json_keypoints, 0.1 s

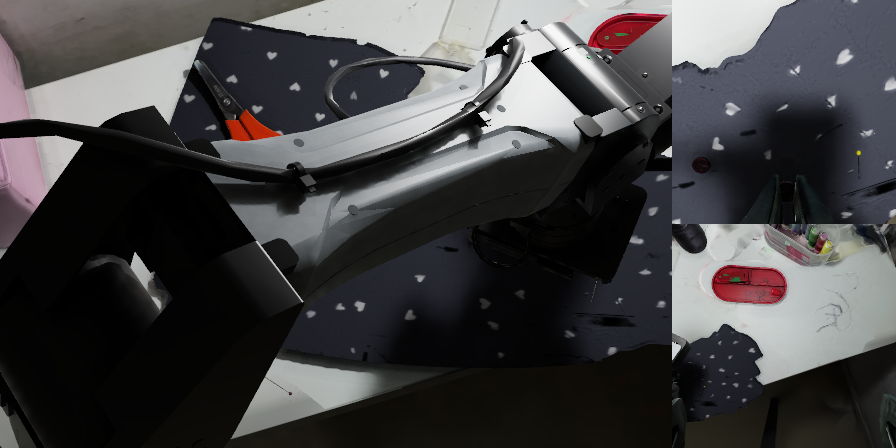R 279 -271 312, 47 1 -88, 3 -100 0, 98. L 253 -81 52, 12 -6 -99, -41 -91 0, 9. Camera -1 3 708, 38 10 -92, 3 -100 -9
{"right": {"points": [222.3, -272.2, 417.2, 277.4, -211.6, 311.5, 280.9, -329.6, 311.6]}, "left": {"points": [238.2, -73.8, 170.6, 246.8, -93.9, 51.7, 258.9, -67.3, 51.7]}}

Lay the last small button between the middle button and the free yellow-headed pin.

{"right": {"points": [222.2, -272.2, 417.2, 277.2, -211.4, 311.5, 280.8, -329.6, 311.6]}, "left": {"points": [231.9, -70.2, 171.1, 249.6, -87.7, 53.1, 257.4, -63.6, 53.4]}}
